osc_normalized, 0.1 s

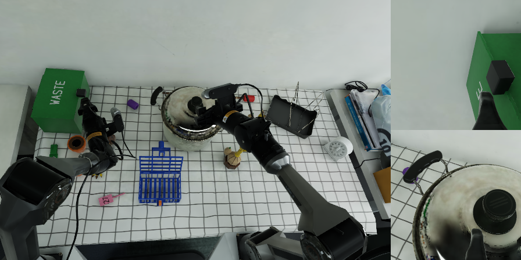R 386 -164 249, 72 25 -65, 32 -95 0, 60. L 462 206 132, 93 31 -19, -18 -6 -98, 45. Camera -1 12 864, 44 -19 -88, -10 -98 16

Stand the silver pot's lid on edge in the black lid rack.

[0.049, 0.018, -0.043, 0.000, 0.000, 0.000, -0.20, 0.029, 0.011, -0.006, 0.000, 0.000, 0.000, 0.10]
